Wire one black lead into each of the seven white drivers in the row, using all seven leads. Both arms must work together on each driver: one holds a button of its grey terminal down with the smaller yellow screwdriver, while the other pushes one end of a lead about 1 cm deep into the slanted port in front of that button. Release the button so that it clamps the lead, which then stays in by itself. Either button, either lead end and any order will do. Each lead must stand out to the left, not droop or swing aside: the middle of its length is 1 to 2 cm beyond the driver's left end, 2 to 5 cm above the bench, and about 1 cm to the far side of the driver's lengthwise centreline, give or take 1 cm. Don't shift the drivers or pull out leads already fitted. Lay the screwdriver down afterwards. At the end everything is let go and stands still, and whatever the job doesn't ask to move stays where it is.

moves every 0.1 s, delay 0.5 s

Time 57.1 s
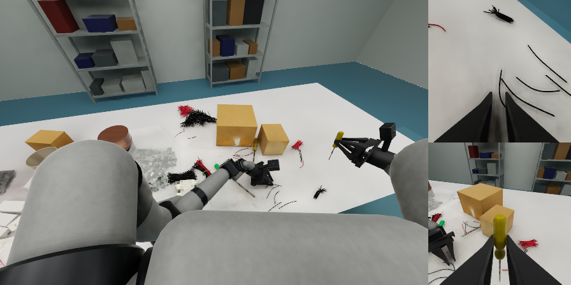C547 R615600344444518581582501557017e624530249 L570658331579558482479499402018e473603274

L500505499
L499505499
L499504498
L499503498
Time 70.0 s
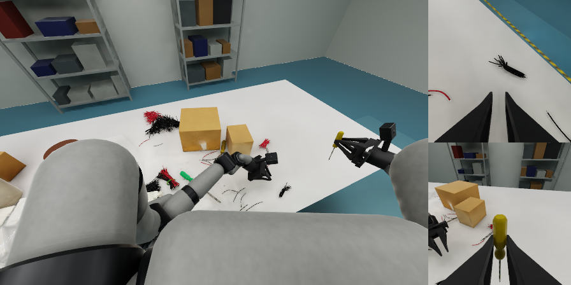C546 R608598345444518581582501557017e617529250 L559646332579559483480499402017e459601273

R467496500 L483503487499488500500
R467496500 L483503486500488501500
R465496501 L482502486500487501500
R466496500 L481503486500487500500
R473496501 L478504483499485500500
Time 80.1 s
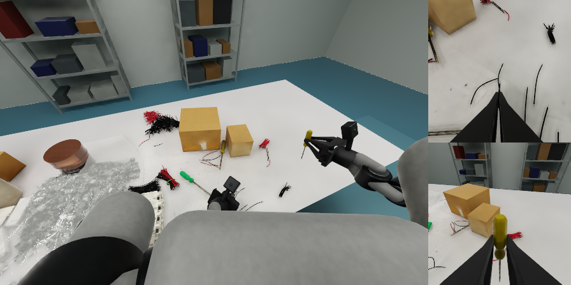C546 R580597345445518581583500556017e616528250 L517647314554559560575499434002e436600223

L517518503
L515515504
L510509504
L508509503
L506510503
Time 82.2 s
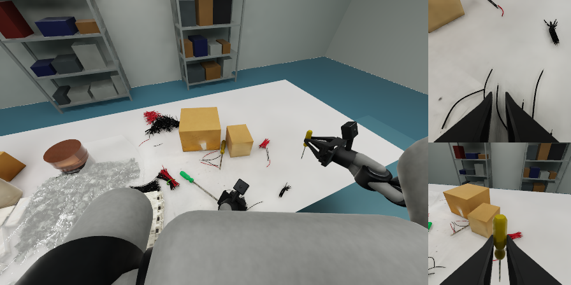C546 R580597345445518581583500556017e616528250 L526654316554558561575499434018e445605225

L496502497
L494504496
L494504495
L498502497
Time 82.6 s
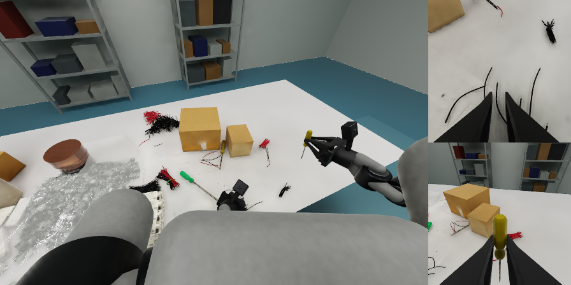C546 R580597345445518581583500556017e616528250 L526653315554558561575499434018e444604224

L500503499
L502504501
L502505501
L501504502
L501502502
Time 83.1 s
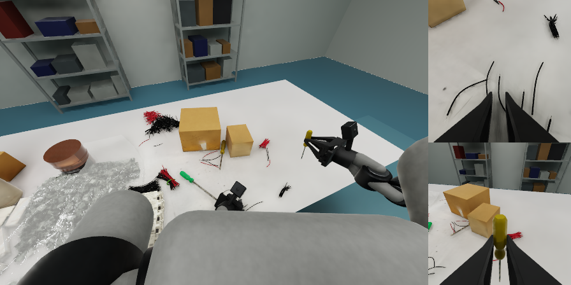C546 R580597345445518581583500556017e616528250 L523655313554559560575499434018e443603224

L501503501
L501504501
L500504500
L500503499
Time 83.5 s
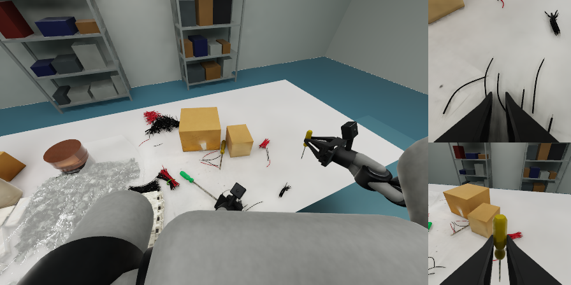C546 R580597345445518581583500556017e616528250 L524657313554559560575499434018e443604223

L499503499
L499503499
L499503500
L500503499
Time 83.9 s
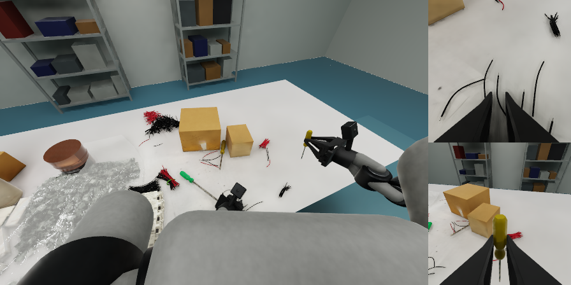C546 R580597345445518581583500556017e616528250 L524657314554558561575499434018e444604223

L499503499
L499503499
L499503499
L499503499
L499503499
L499503499
L499503499
L499503499
L499503499
L499503499500500501495
L499503499500500501495
L499503498499500501493
L500502498499500501495
L500502498499500501495
L500502498499501501495
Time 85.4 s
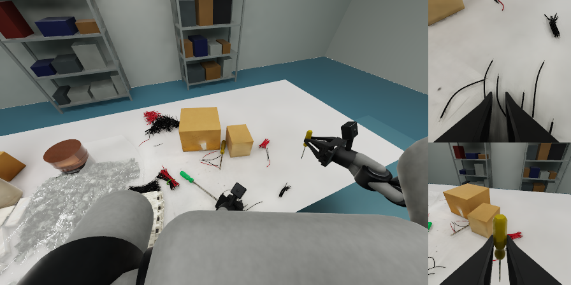C546 R580597345445518581583500556017e616528250 L524657314554558561575499434017e444604224

L500502498
L500502498
L500502498
L500502497499500501506
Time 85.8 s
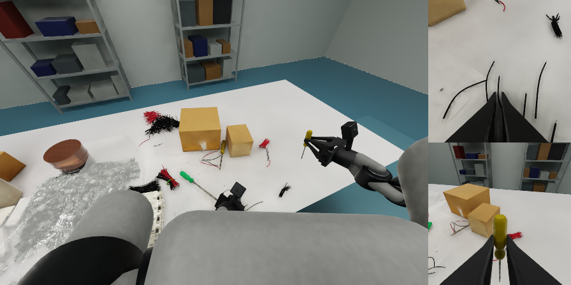C546 R580597345445518581583500556017e616528250 L524657315554557562576499435006e444604224

L500499498
L499496499
L498490499
L499484500
L494478498
L488470499
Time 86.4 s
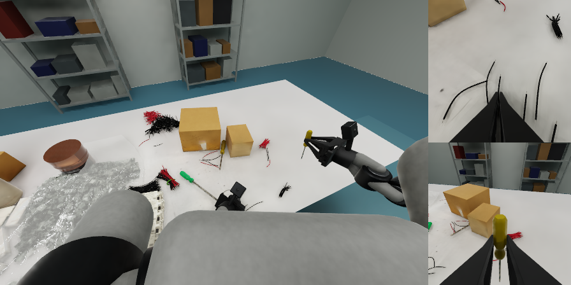C546 R580597345445518581583500556017e616528250 L524657315554558562576499435003e444604224

L486476497
L486486497
L490489497
L492488499
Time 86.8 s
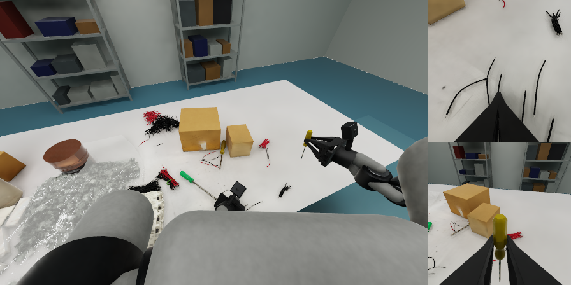C546 R580597345445518581583500556017e616528250 L523654314553560560575500434000e442603224

L493488500e487492503
L494489500e486491505
L494489501
L495485504503500498500
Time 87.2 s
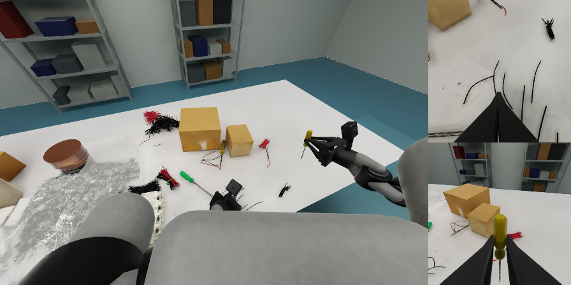C546 R580597345445518581583500556017e616528250 L518649312553560560575500433000e437600222

L495487504503499498500
L499490503
L502491502
L501491503
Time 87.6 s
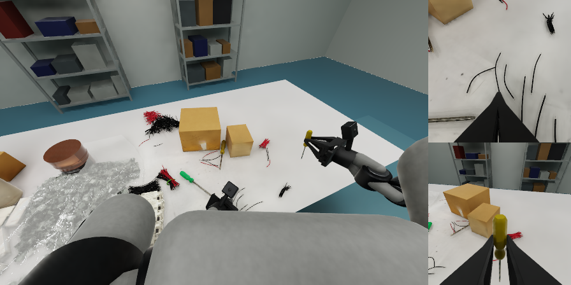C546 R580597345445518581583500556017e616528250 L515649309553561558575498434000e433598222

L501491503e497497503
L502491503
L501493502
L501494503
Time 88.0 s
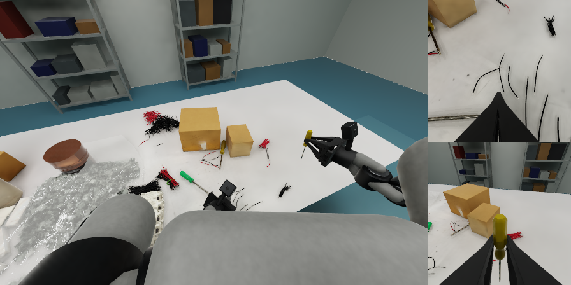C546 R580597345445518581583500556017e616528250 L513648310553560559575500434000e431597222

L500496502
L500497501
hold
hold
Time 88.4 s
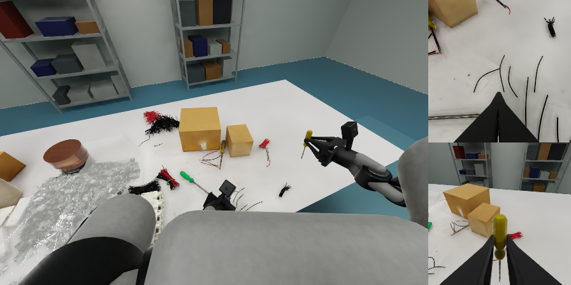C546 R580597345445518581583500556017e616528250 L513647310553560560575499434000e431596223

hold
hold
L505502498500500500518
L509505497500500500518
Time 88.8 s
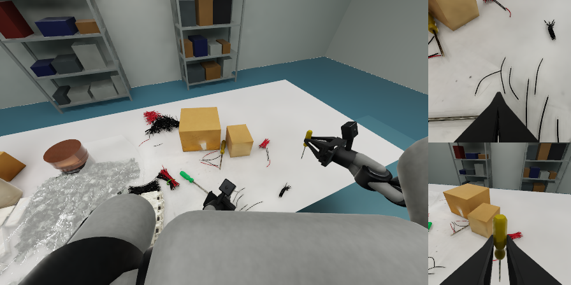C546 R580597345445518581583500556017e616528250 L513646311553559561576500434000e431596223

L511511499500500501512
L509513502
L508510504
L507508503
L506507502
L504505501
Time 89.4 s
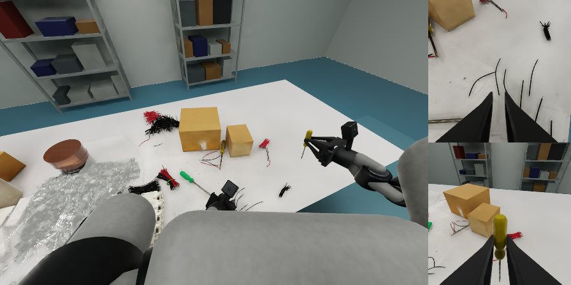C546 R580597345445518581583500556017e616528250 L517648310554559560575499434017e433597223

L502505503
L503506503
L504507503
L504506503
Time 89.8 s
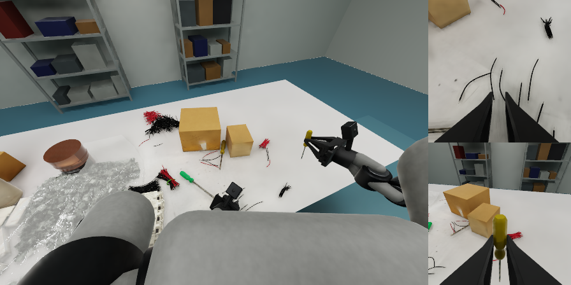C546 R580597345445518581583500556017e616528250 L520651310554559560575499434017e436600224

L502504502
L501502500e505501496
Le504500496
L501502499
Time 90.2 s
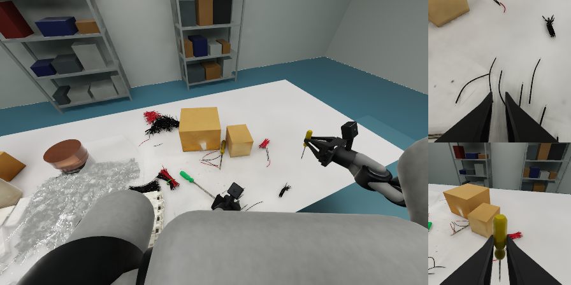C546 R580597345445518581583500556017e616528250 L521653311553559561576499435017e438601224

L500503498
L500502498
L500501498
hold
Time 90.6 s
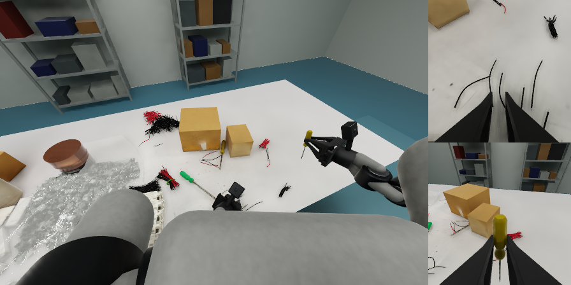C546 R580597345445518581583500556017e616528250 L521653312553558561576500435017e439602224

hold
hold
hold
hold
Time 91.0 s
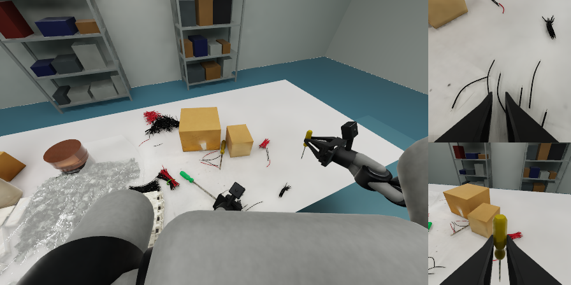C546 R580597345445518581583500556017e616528250 L522653312554559561575500434017e439602224

L501503502
L503505504
L502506504
L502503504
L502504504
L501503504
L501501504
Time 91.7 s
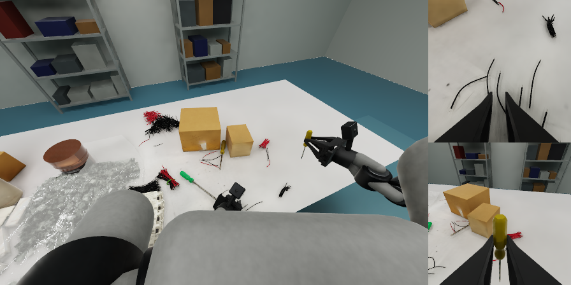C546 R580597345445518581583500556017e616528250 L522655312553559560575499434017e440602224

L500503503e505501498
L500504502e505501497
L499503501
L500503497
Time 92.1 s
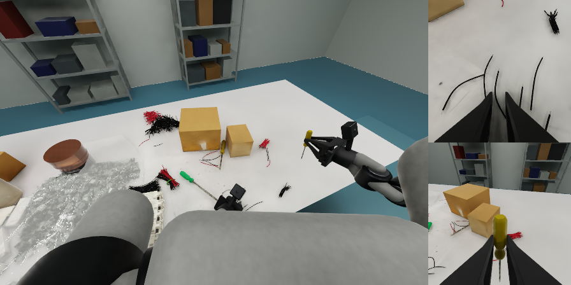C546 R580597345445518581583500556017e616528250 L523657312553559560575499434017e442603224

L500503497
L500503497
L500503497
L500503498
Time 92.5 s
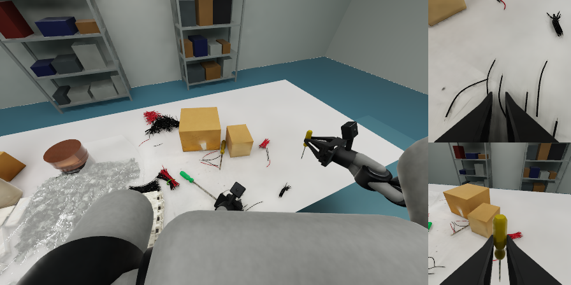C546 R580597345445518581583500556017e616528250 L523657314553558561575500434017e443604224

L500502498
L500502498
L500502498
L500501498
L500502498
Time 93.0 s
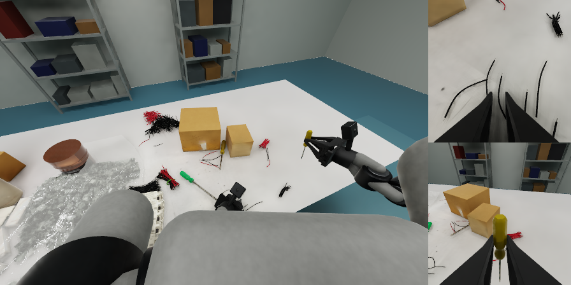C546 R580597345445518581583500556017e616528250 L523657314554558562575500434018e443604224

L500502498
L500502498
L500502498
L500502498
L500502498
L500502498499500500495
L500502498499500500495
L500502498499500500493
L500502497499500500495
L500501497499500500495
L500500498499500500495
L500501498
L501501498
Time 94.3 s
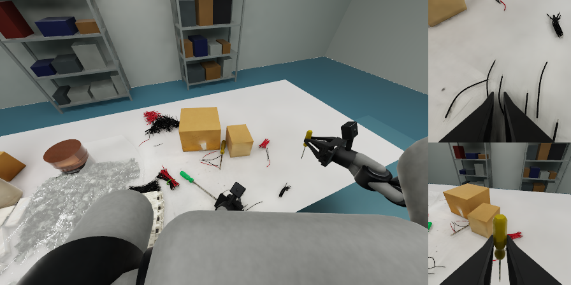C546 R580597345445518581583500556017e616528250 L523657315554557562576500434012e443604224

L501500498
L500501498
L500498498499500500506
L500495498
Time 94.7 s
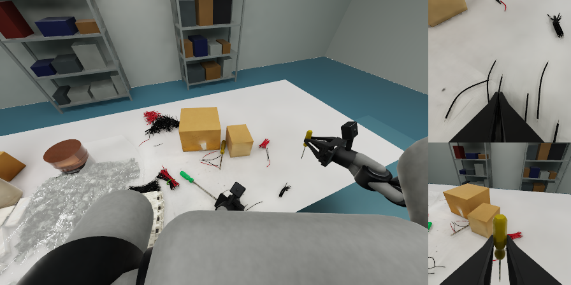C546 R580597345445518581583500556017e616528250 L523657315553557562576500435003e443604224

L500489498
L500483499
L493476500
L489469499
L486475499
L486484500
L489487500
L492487501e486492504
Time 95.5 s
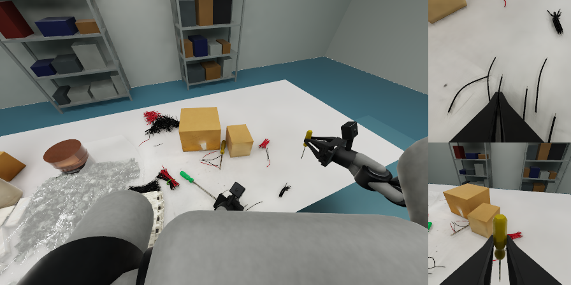C546 R580597345445518581583500556017e616528250 L522655313553560560575500434003e442603223

L493488502e486492506
L493488503
L494483507504500499500
L493484507504499499500
